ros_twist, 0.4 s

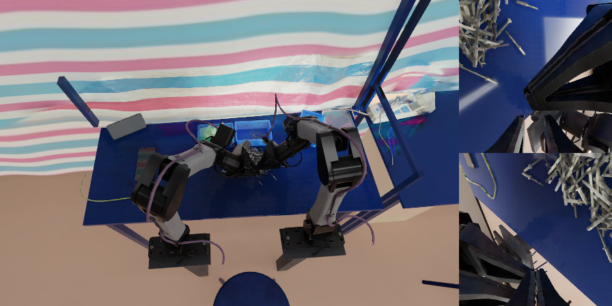R 244 -69 93, -21 79 -58, -11 -61 -79, 1. L 222 -49 95, -14 -77 -62, -8 -61 78, 14. Camera -172 44 973, 48 -1 -88, -6 -100 -2

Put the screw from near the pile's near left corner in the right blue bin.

right_twist: {linear: {x: 0.010, y: -0.026, z: 0.019}, angular: {x: -0.01, y: 0.00, z: 0.00}}
right_gripper: {position: 0.000}
left_twist: {linear: {x: 0.004, y: 0.025, z: 0.018}, angular: {x: 0.01, y: 0.00, z: -0.01}}
left_gripper: {position: 0.014}
